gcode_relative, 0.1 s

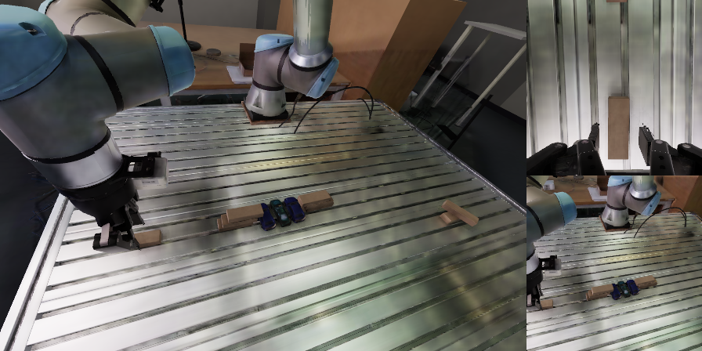R 450 -401 40, -1 0 -100, 100 -3 -1, 44. Camera 688 -270 415, -64 29 -72, 29 95 12

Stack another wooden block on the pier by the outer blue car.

G91 G1 X0.2 Y-0.1 Z-4.8 A0.0 B0.0 C0.0 S44.2
